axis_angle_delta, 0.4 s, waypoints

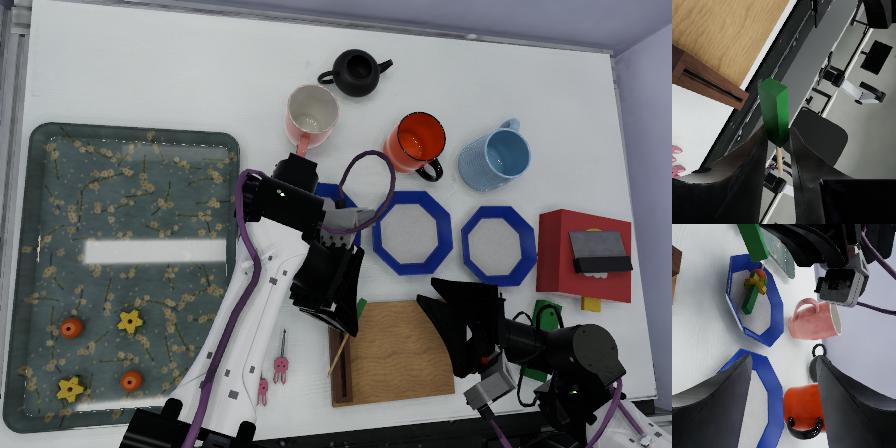R 286 -64 133, 31 94 -13, 49 -4 87, 47. L 252 59 126, -44 -74 -51, -14 -50 85, 16. Camera 300 200 708, 15 -21 -97, -2 -98 21

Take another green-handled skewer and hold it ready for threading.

right position: -2.7 5.1 -1.0; rotation: -0.02 -0.74 0.67 23.4; gripper: 4.9
left position: 0.0 0.0 0.0; gripper: 0.0
